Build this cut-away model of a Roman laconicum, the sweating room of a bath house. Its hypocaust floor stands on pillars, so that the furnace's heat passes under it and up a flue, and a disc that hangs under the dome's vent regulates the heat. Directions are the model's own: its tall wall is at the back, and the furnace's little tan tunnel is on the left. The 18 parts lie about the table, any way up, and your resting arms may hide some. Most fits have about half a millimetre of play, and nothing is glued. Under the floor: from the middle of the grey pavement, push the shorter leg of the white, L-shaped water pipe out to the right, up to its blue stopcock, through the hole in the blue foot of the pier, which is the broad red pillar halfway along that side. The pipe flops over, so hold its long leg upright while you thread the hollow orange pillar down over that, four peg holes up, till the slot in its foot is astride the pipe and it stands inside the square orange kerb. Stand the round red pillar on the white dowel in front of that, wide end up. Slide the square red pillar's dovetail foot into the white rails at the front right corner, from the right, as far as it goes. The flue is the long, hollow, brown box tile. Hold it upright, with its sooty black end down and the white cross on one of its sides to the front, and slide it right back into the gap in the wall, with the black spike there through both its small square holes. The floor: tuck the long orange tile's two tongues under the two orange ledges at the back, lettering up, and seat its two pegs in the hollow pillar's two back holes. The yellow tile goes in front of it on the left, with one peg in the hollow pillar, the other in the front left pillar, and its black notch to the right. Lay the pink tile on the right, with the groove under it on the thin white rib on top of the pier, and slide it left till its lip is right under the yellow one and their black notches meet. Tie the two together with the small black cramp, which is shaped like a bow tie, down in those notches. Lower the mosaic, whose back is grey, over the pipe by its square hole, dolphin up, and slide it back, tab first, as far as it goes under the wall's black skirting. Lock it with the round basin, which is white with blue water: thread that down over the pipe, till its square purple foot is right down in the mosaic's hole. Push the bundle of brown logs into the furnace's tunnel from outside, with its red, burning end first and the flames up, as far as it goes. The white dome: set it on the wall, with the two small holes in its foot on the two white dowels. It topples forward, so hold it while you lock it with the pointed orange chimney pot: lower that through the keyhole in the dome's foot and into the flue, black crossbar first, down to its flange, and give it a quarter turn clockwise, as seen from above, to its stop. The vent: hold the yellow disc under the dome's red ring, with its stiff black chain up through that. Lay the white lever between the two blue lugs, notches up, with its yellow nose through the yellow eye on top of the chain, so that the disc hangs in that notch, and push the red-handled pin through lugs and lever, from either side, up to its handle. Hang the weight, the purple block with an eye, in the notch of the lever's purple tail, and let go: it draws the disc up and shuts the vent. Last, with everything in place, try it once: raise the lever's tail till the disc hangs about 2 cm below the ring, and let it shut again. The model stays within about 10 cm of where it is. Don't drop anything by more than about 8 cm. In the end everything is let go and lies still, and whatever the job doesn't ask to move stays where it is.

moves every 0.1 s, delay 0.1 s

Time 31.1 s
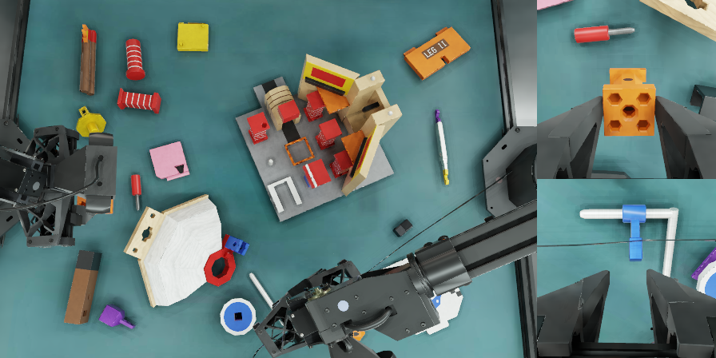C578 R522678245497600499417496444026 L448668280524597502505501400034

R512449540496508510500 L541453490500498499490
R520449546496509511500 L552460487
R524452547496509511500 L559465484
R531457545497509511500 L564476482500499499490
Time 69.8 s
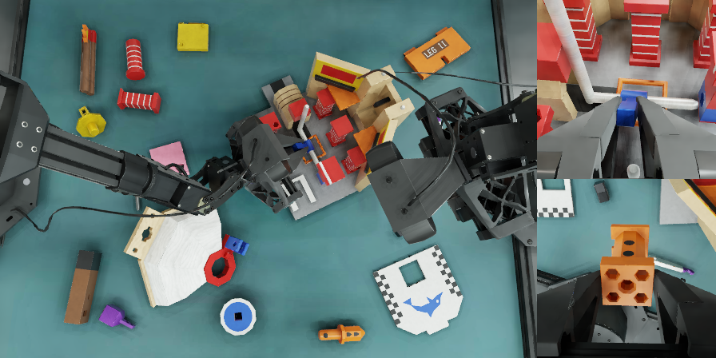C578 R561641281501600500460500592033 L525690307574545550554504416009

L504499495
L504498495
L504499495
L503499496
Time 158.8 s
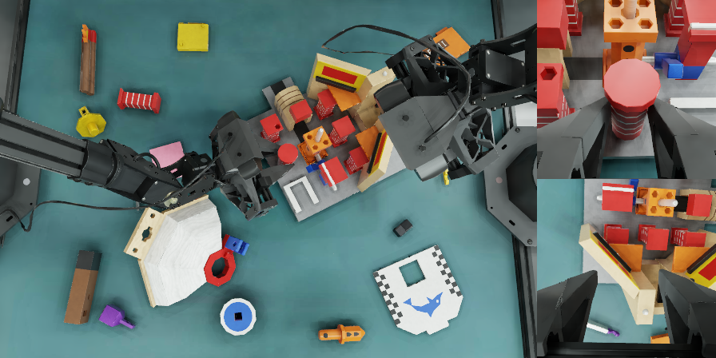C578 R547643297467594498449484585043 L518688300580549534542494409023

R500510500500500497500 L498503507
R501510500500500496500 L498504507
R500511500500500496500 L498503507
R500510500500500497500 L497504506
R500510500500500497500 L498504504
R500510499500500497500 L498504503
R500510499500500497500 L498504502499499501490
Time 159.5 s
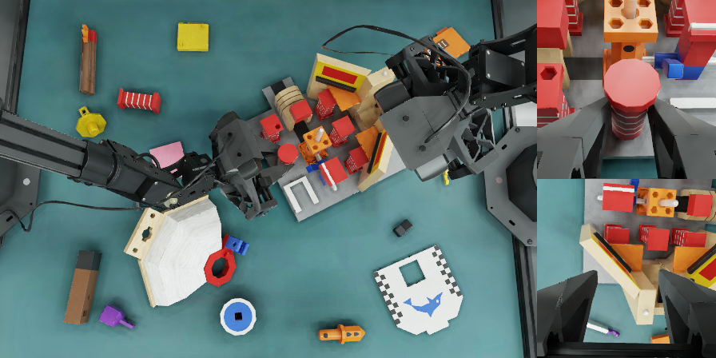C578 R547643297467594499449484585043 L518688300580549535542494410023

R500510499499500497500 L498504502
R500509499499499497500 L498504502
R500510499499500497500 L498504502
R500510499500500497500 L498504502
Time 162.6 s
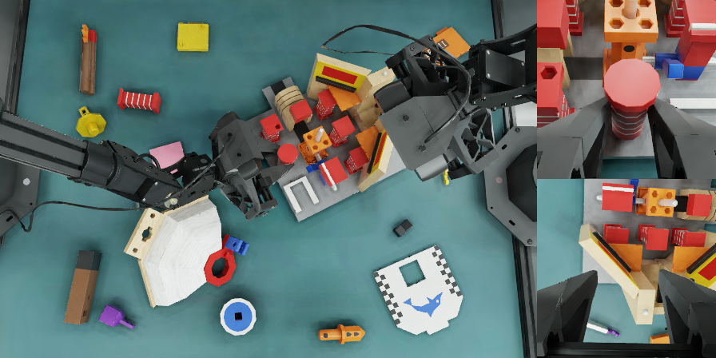C578 R547643297467594499449483585043 L518688301580549535543494410024

R500510499500500497500 L498504502
R500510500500500497500 L498504502
R500510499500500497500 L498504501
R500510499500500497500 L498504502
R500510499499499497500 L498504501
R500510499499499497500 L498503502
R500510499499500497500 L498503502
R500510500500500496500 L498504502
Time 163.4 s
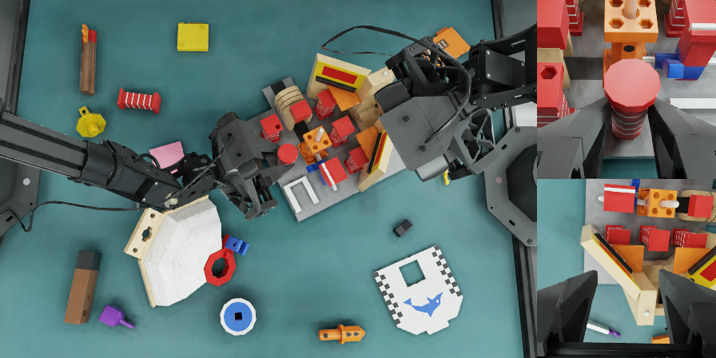C578 R547643297467594498449484585043 L518688301580549535543494410024

R500510500500500497500 L498504502
R500510500500500497500 L498504502
R500510500500500497500 L498504502
R500510500500500497500 L498503501
R500510500500500497500 L498504502
R500511500500500496500 L498504502
R501510500500500497500 L498503502
R500510499499500497500 L498504502
R500510499499500497500 L498504501
R500510499499500496500 L498504501
R501510500500500497500 L498504502
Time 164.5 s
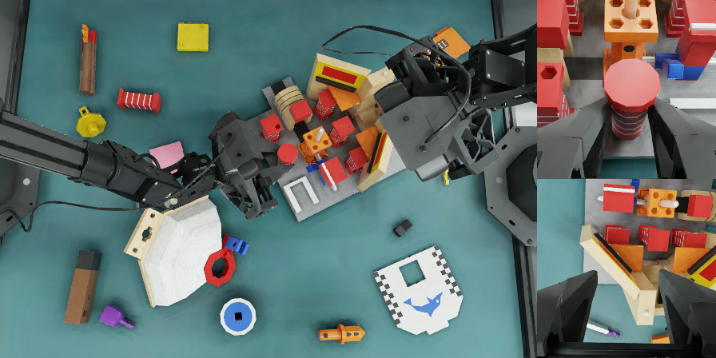C578 R547643297467594498449484585043 L518688301580549535542494410024

R500510499500500497500 L498504502
R500510500500500497500 L498505502
R500510500500500497500 L498507502
R500510500500500497500 L498508502
R500510500500500497500 L500500500500500500490
R500510499499500497500 L500500500
R500510499499500497500 L499500500
R501510500500500497500 L498500501
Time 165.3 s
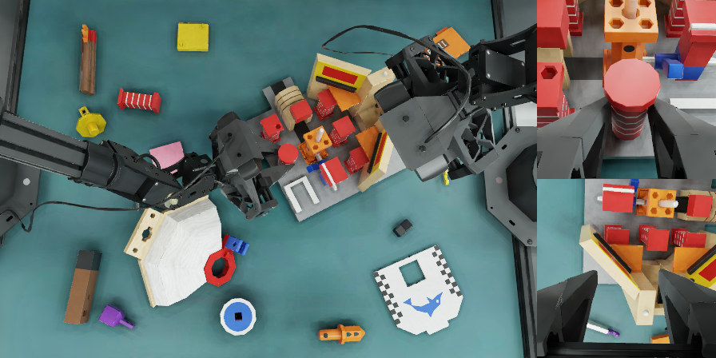C578 R547643297467594498449484585043 L518688300580548535543494410024

R500510500500500496500 L498499501
R500510500500500497500 L497498501
R500510500500500497500 L497497500
R500510500500500497500 L497497500
R500510500500500497500 L498496501500500500514
R500510500500500497500 L498496501500500500510
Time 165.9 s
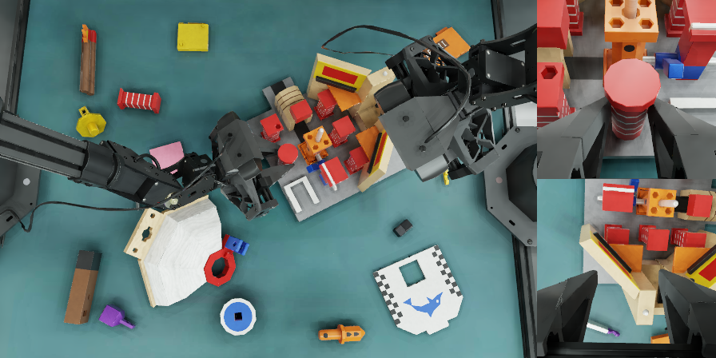C578 R548643297467594499449484585043 L518688300580549535543494410025

R500510499499500497500 L497497501500500500508
R500510499499500497500 L497496503
R501510500500500497500 L498496504
R500510499500500497500 L498496503
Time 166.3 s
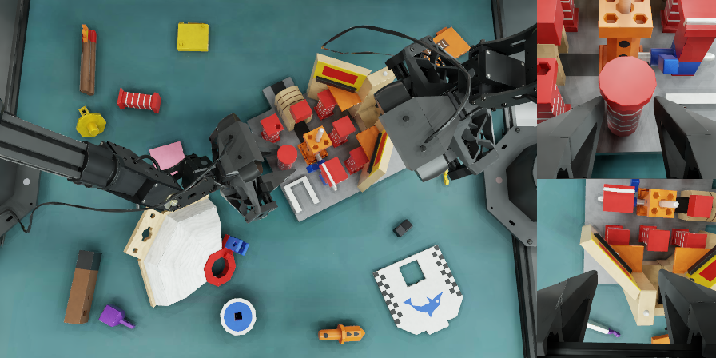C578 R547643297467594498449484585043 L518688299580550534542494409033

R500510500500500497500 L490490501
R500510499499500497500 L482487497
R500510500500500497500 L476482494498499499511
R500510500500500497500 L472482493496499499511
R500510500500500497500 L475489498486498500507
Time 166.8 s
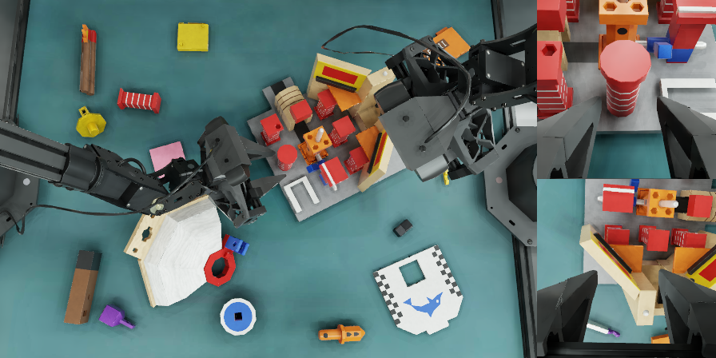C578 R547643297467594498449484585043 L511684296580550532541492409043

R501510499499500497500 L479496502477497502500
R500510499499500497500 L481501506472496505500
R500510500500500497500 L482502512471493506500
R500510499500500497500 L481501513469490507500
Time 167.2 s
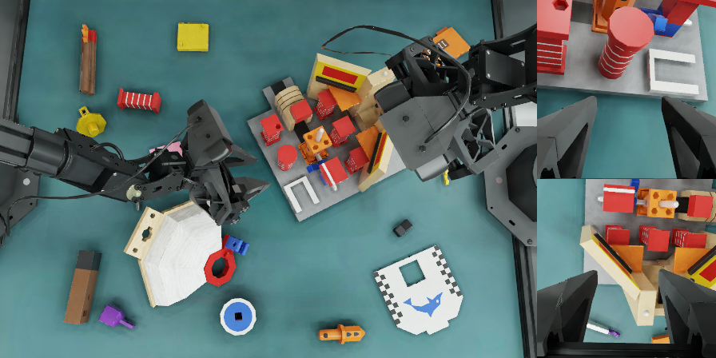C578 R547643297467594498449484585043 L505685294577562517546465418044

R500511500500500496500 L480500511469488509500
R500510500499500497500 L479498512469485511500
R500510500500500497500 L479496513469483512500
R500510500500500497500 L480492515470479513500
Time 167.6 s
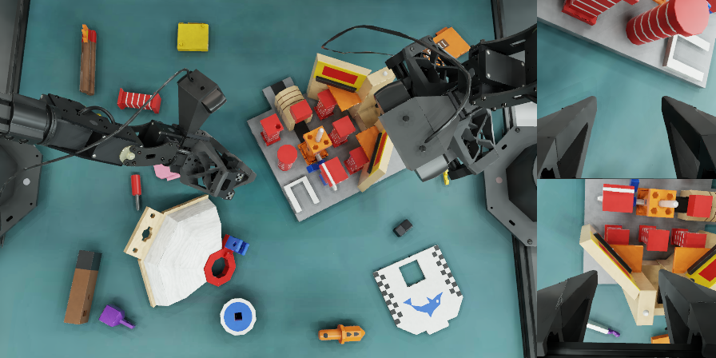C578 R547643297467594498449484585043 L498686296565576500565445448044

R501510500500500497500 L481489517473477514500
R500510500500500497500 L481488520476476515500
R500510499499500496500 L480488521477475515500
R500510499499500496500 L479487522479473515500
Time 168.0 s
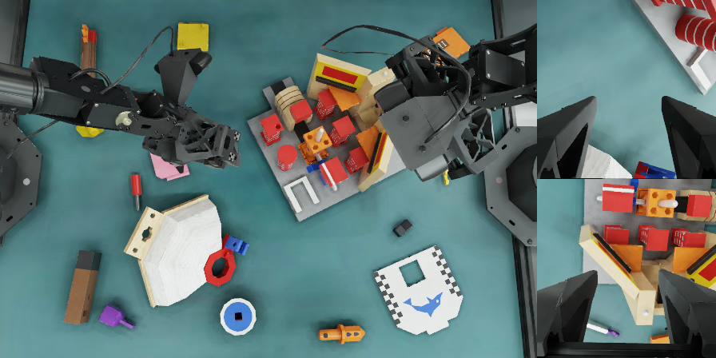C578 R547643297467594498449484585043 L491684300550586490585449490044

R500510500500500497500 L479486523481471516500
R500510500 L479485523483470517500
R500510500 L479485525485469517500
R500510500499500497500 L478485526488468517500
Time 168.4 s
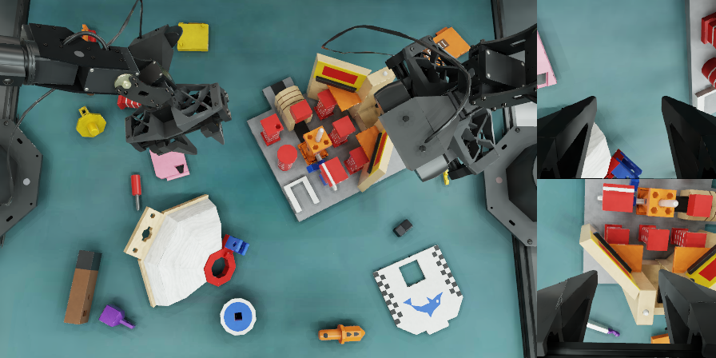C578 R547643297467594499449484585043 L484680306534593486590472533044

R500510499500500497500 L477486526490467518500
R500510499500500497500 L476486526492467518500
R500511500500500496500 L474486526494467519500
R500510499500500496500 L473488527496465519500
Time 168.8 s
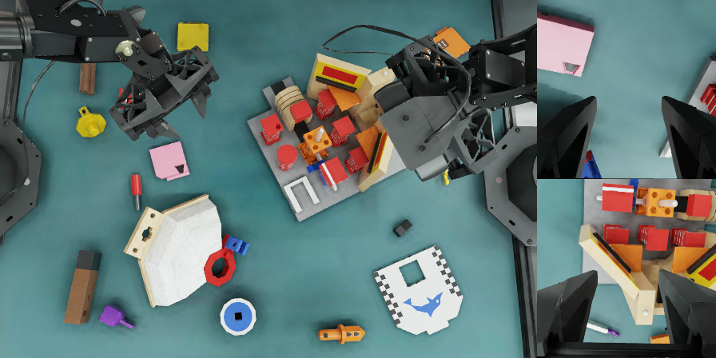C578 R547643297467594499449483585043 L476676313517598487573496569044

R500510499499500497500 L472490526498465520500
R500510499499500497500 L470494525501466521500
R500510499499500497500 L469498525503467522500
R500510500500500497500 L466506523507471522500
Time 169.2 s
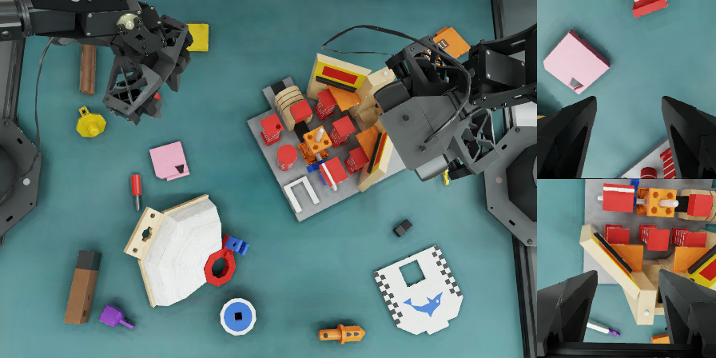C578 R548643297467594498449484585043 L467674320497600491537509592044

R500510499500499497500 L464513521509475523500
R500510500500500497500 L469517516508483518500
R500510500500500497500 L474520511506490514500
R501510500500500497500 L479522506503494509500
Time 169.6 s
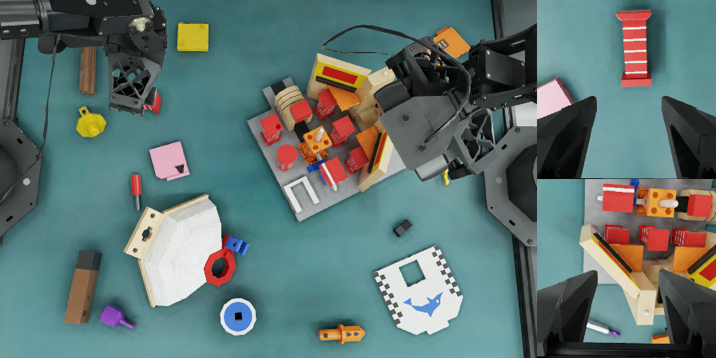C578 R547643297467594498449484585043 L458678326478598499514504599044

R500510499500500497500 L483523503501496505500
R500510500500500496500 L488516502500497503500
R500510499499499497500 L490510502499498503500
R500510499499500497500 L492505502499498503500
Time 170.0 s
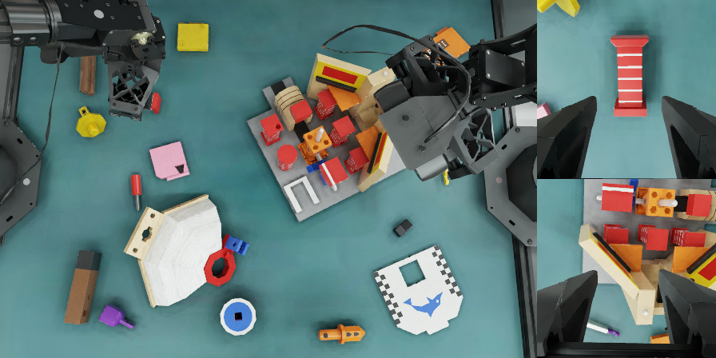C578 R548643297467594498449484585043 L455682327476597501513502599044

R500510500500500497500 L492504501499498502500
R500510500500500496500 L492503501499498502500
R500510500500500497500 L492504500499498502500
R500510500500500497500 L492504501499497502500
R500510499500500497500 L492503501499497502500
R500510499500500497500 L492503501499498502500
R500510500500500497500 L492503501499498502500
R500510499499500497500 L492503501499498502500
R500510499499499497500 L492503501499498502500
R500510499499500497500 L493502501499498502500
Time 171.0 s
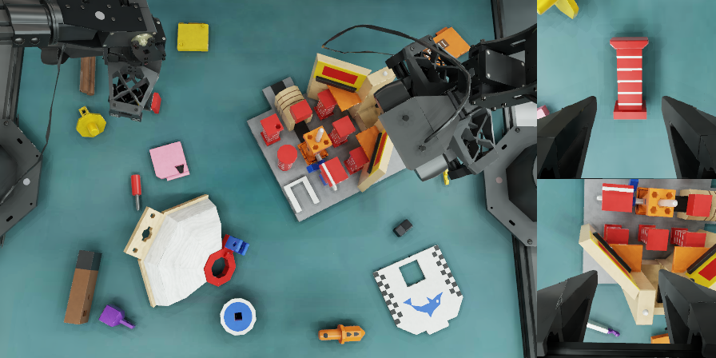C578 R547643297467594498449484585043 L455683327475597501513502599044

R500510499500500497500 L492503501499498502500
R500510500500500496500 L494502501
R500511500500500496500 L494502501
R500510499500500497500 L495501501
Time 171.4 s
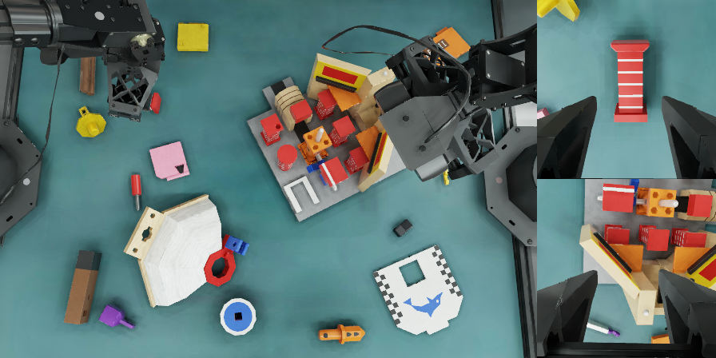C578 R548643297467594499449484585043 L455683327475597501513503599044

R500510499500500497500 L495501501
R500510499499500497500 L495501501
R500510499499500497500 L495501501
R500510499500500497500 L495501502
R500510499500499497500 L495501502
R500510500500500497500 L495501501
R500510499500500497500 L496501501
R500510499499500497500 L496501501
R500510499499500496500 L492510502500497501500
R500510499500500496500 L488518502501497501500
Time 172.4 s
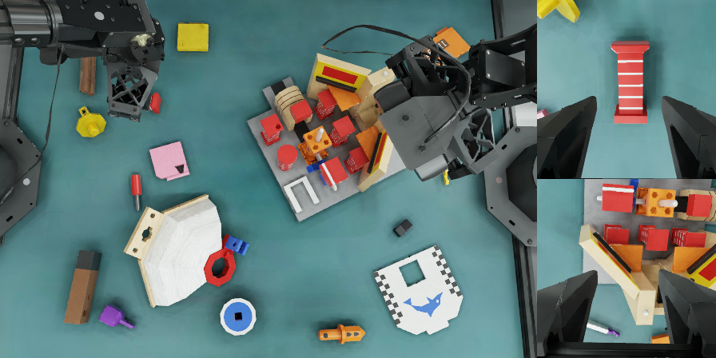C578 R547643297467594498449484585043 L454684327475597501513502599044

R500510499500499497500 L488517502501497501500
R500511499500499497500 L489516502
R499510500499500497500 L490516502
R499510499500500497500 L491516502
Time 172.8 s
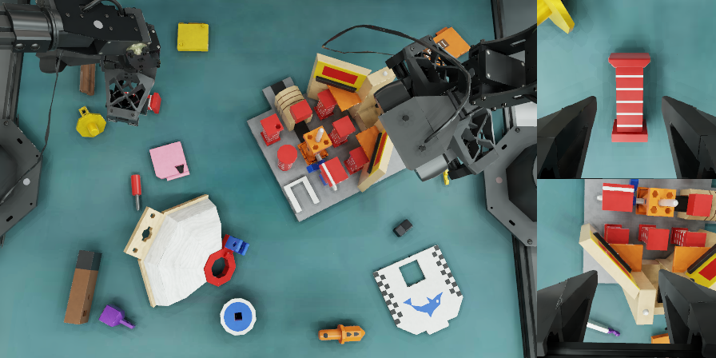C578 R548643297467594498449484585043 L452689327475597502512501599044

R500510500500500497500 L491513501
R500510500500500497500 L492511501
R500510499500499497500 L492511501
R500510499500499496500 L492511501
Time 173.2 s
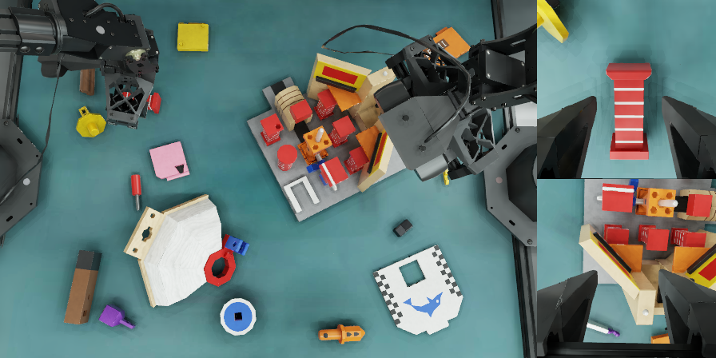C578 R547643297467594499449484585043 L451693327476597502512501599044

R500510499500500497500 L493510501
R501510499499500497500 L493509501
R500510500499500497500 L493508501
R500510499500500497500 L493506500
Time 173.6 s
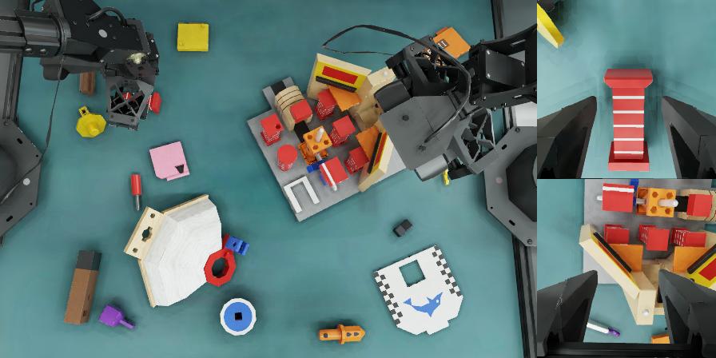C578 R547643297467594498450484585043 L451695327476597502512501599044

R500510499500499497500 L494504500
R500511500500500496500 L494503501
R500510500500500497500 L494503501
R500510500500499497500 L495502500
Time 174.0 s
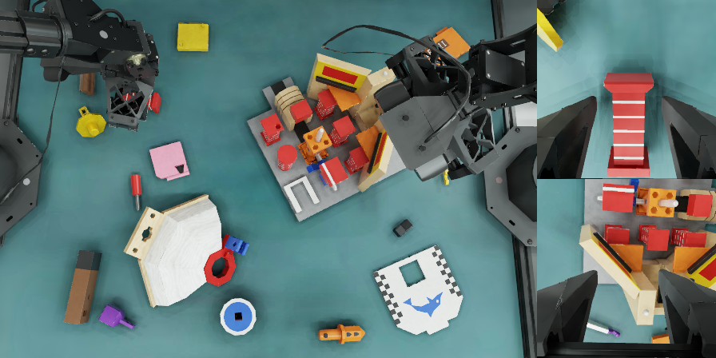C578 R547643297467594499449484585043 L450696327475597502511501599044

R500510499500499497500 L496502500
R500510499499500496500 L496502500
R500510499499500497500 L496502500
R500510499500500497500 L496502500
R500510500500499497500 L497501500
R500510500500499497500 L496501500
R500510499500500497500 L497501500
R500510500500500497500 L497501500
R500510500500499497500 L497501500
R500510499500500497500 L497501500
R500510499499500497500 L497501500
R500510499500499497500 L497501500
R500510499500500497500 L498501500
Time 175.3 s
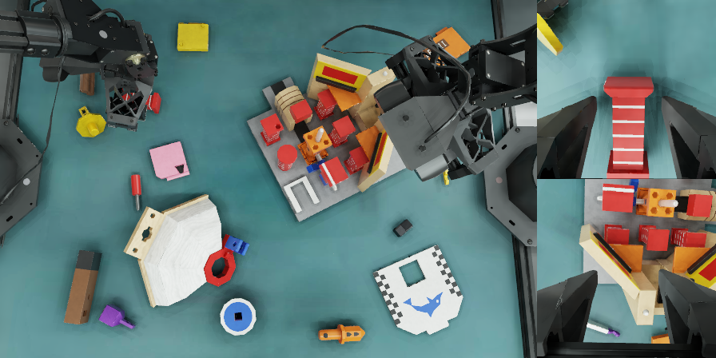C578 R547643297467594498449484585043 L450696327475597501510501599044

R500510500500500497500
R500510499499500496500
R500510499500500496500
R500510500500500497500
R500510499499500497500
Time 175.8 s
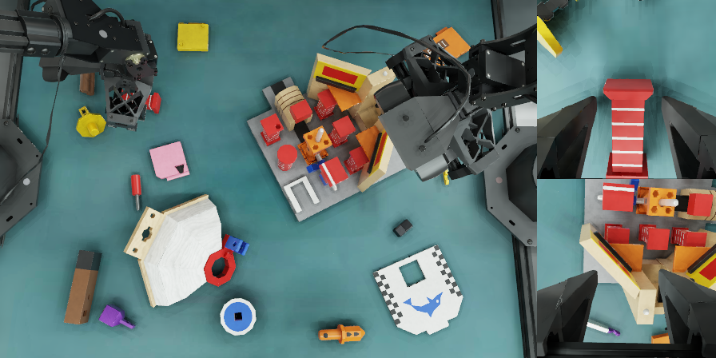C578 R548644297467594499449484585043 L449696327474597501510501599044

R499510499499499497500
R500510499500500497500
R500510499500500497500
R500510500500500497500
R500510499500500497500
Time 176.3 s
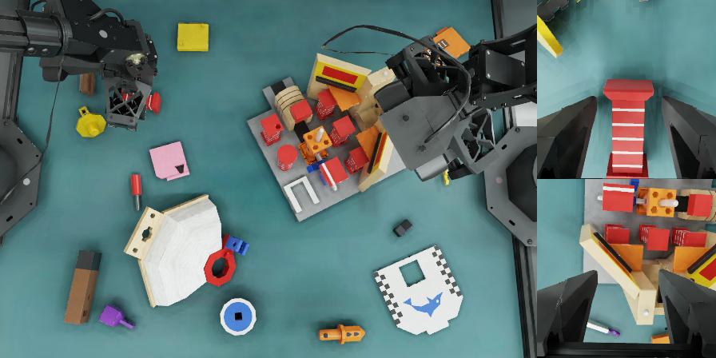C578 R548643297467594499449484585043 L449696327474597501510502599044

R500510500500500497500
R500510499499500497500 L500499500500500499460
R500510499499500497500 L499500500500500499460
R500510500500500497500 L501499501501500499471
R500510500500500497500 L501499501501500499482
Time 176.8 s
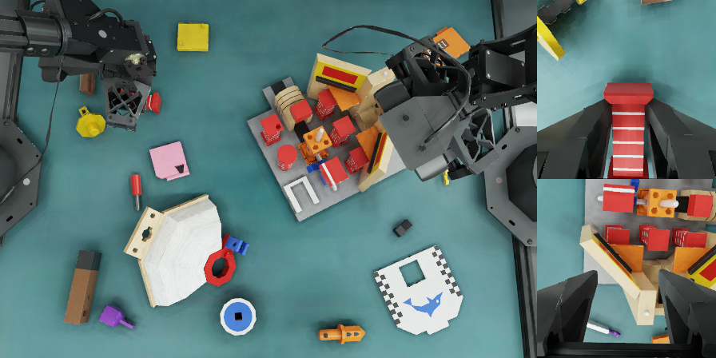C578 R547643297467594498449484585043 L449696327474597501510502600019

R500510500500499497500 L501499501501500499482
R500510500500499497500 L501499501501500499482
R488504497499499498500 L502489501
R476498495499499500500 L502479501
R456490488499499502500 L505472495497501498490
R441484482498498504500 L511470490494501496490
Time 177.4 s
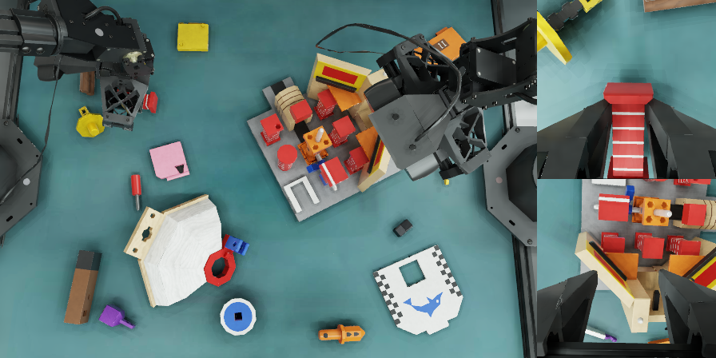C578 R541641296465594498450483585043 L448692326473596499509504600019

R431485475498497506500 L519476474486502492490
R428486472498498506500 L526483461480503490490
R434490471498498506500 L532484452475504487490
R441493471498498505500 L535484448473504485490
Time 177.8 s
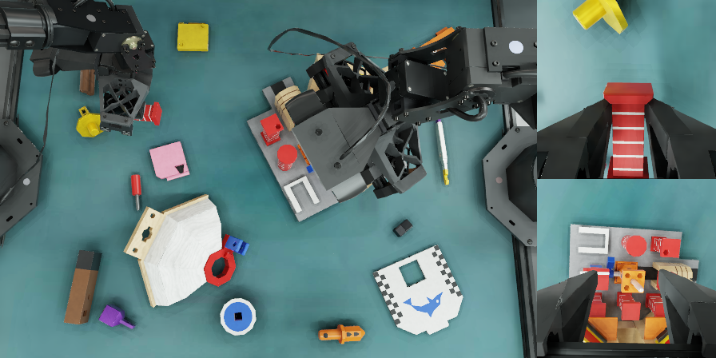C578 R517634287457590495449481584043 L454687315481595477511525596019

R454503478498498504500 L537481448473504483490
R464511483 L538479449474504483490
R475519490 L539475451474504482490
R481522492 L540472453475503481490
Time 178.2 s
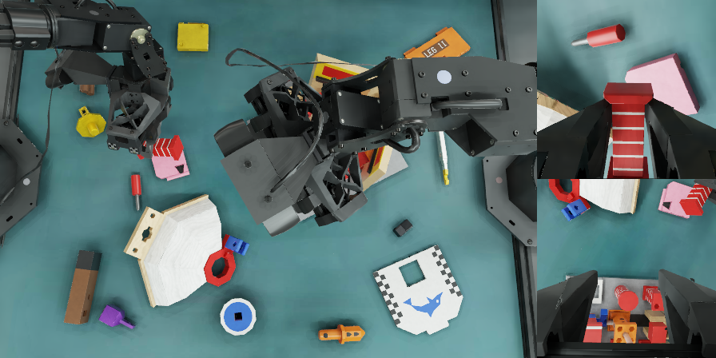C578 R505635281453588492449480583043 L465681298497585448523551583019

R488516496 L538469460477502481490
R494511497 L535468464479502481490
R497507497 L536465468480501480490
R497507497 L537462468480500479490
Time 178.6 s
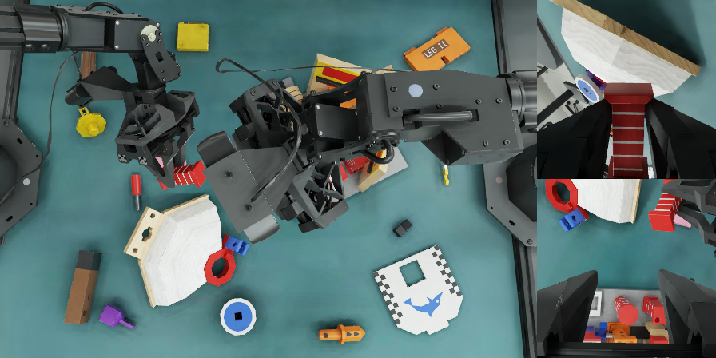C578 R502637281453588492449480583043 L476672285512567427537565566019

R498506498 L536460472481499479490
R498506498 L534459475482499479490
R498506498 L528465481485499482490
R497507497 L523471486488499485490
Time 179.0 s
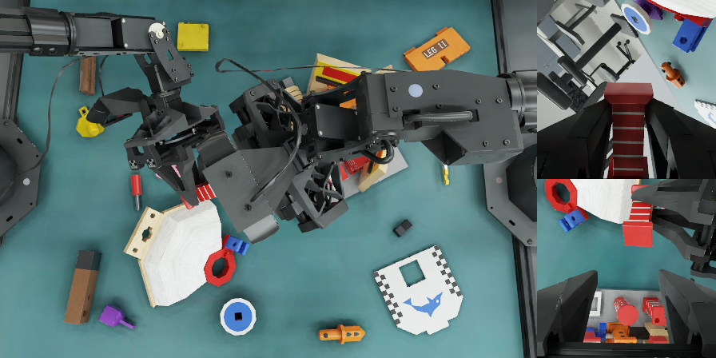C578 R502637281453588492449480583043 L487660278527546416552567553019

R498506498 L514481491493499491490
R497507497 L509488494497500495490
R498506498 L506491495499500497490
R497506498 L505493496
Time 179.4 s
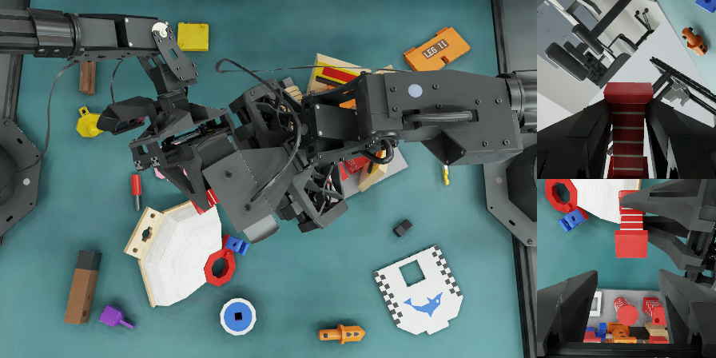C578 R502637281453588492449480583043 L489657276531540414555567550019

R498506498 L504493496
R498506498 L504494496
R498506498 L504493495
R498507498 L504494496
R498506498 L504493496
R498504498 L504493496
R498505498 L505493496
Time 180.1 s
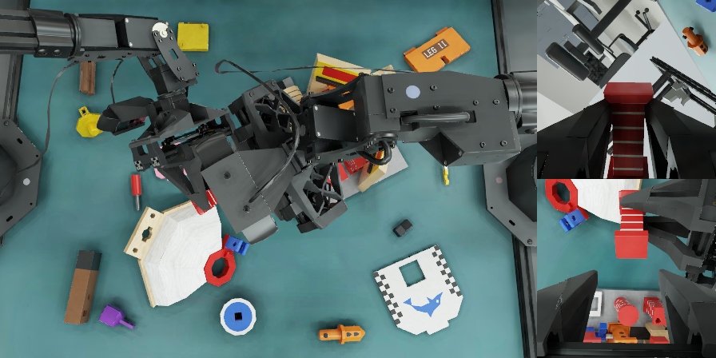C578 R502638281453588492449480583043 L489657276531540414555567550019

R498504498 L504493496
R498504498 L505493496
R498505498 L504494496
R498504498 L504493496
R498504498 L505493496
R499503499 L504493496
R499502498 L504493496
R499502499 L504494496
R499502498 L504494497
R499502499 L504494497
R499503499 L504493496
R499502499 L504493496
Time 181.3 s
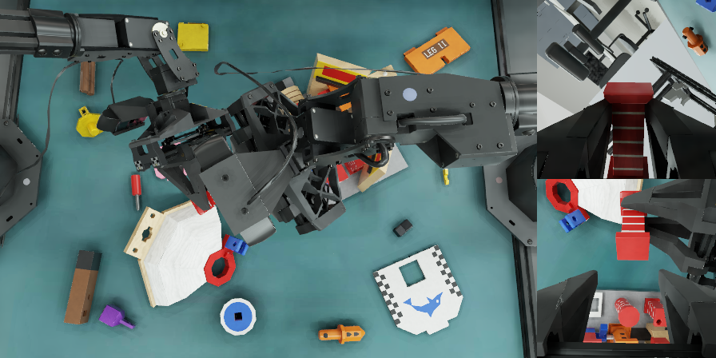C578 R502638280454588492449480583043 L489657276531540414555567550019

L504494497
L504495497
L503494497
L503495498
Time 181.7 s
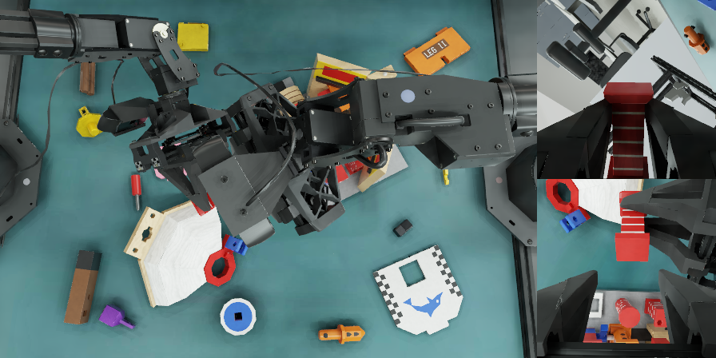C578 R502639280454588492448480583043 L489657276531540413555567550019

L503495498
L503495498
R495507500501500502500 L504495498
R492515501502499504500 L504495497
R494515502501500503500 L502496498
R496517502 L502497498
